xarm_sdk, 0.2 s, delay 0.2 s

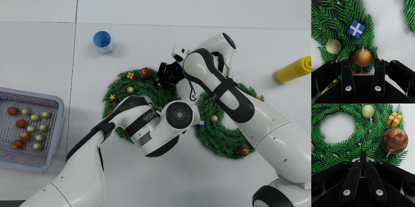R 646 -7 31, -26 66 -70, 94 35 -1, 0. L 483 -62 37, 1 0 -100, -55 -83 0, 42. Camera 435 1 867, 15 -1 -99, 2 -100 1
right.set_servo_cartesian([645.7, -7.3, 30.5, -179.1, -45.5, 109.9])
right.set_gripper_position(0)
left.set_servo_cartesian([483.0, -61.8, 36.7, -179.8, -0.3, -33.7])
left.set_gripper_position(409)

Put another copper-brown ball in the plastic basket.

right.set_servo_cartesian([646.6, -7.3, 15.6, -179.6, -45.3, 110.1])
right.set_gripper_position(3)
left.set_servo_cartesian([482.0, -60.5, 36.0, -179.7, 0.1, -33.7])
left.set_gripper_position(321)
